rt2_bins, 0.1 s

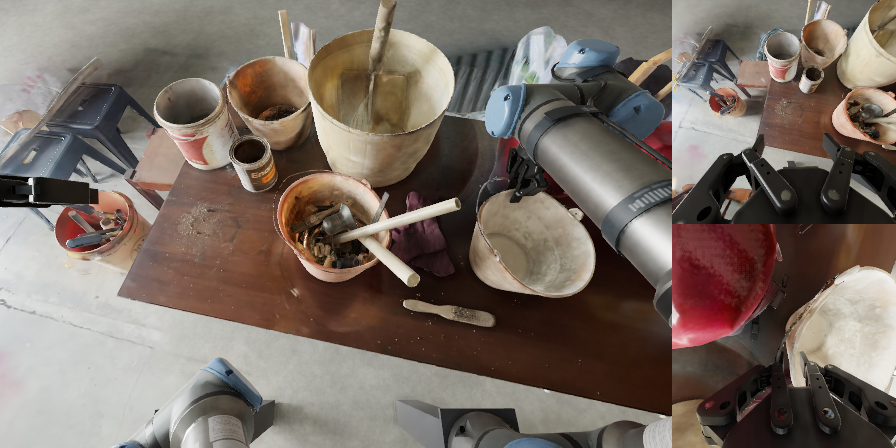R 531 -422 159, -28 -2 -96, -96 -4 28, 26. L 372 376 416, 45 -1 -90, 0 -100 2, 87. Camera 151 1 790, 43 -1 -90, 0 -100 0

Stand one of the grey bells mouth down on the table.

0 129 128 133 128 128 128 175 128 128 128 128 128 128 1
